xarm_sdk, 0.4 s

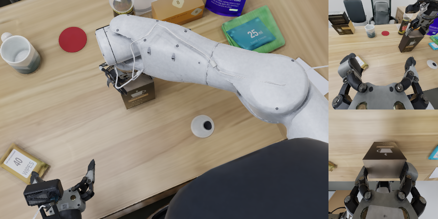R 528 -5 144, 7 0 -100, 0 -100 0, 96. L 356 228 217, 95 -18 -25, -17 -98 3, 120. Camera 180 49 1039, 25 -10 -96, -39 -92 0
right.set_servo_cartesian([527.8, -4.8, 143.5, 179.7, -4.3, 0.0])
right.set_gripper_position(679)
left.set_servo_cartesian([355.7, 227.7, 217.1, 172.7, -75.3, -3.0])
left.set_gripper_position(850)

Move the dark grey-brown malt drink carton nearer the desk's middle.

right.set_servo_cartesian([528.0, -4.7, 143.5, 179.7, -4.3, 0.0])
right.set_gripper_position(629)
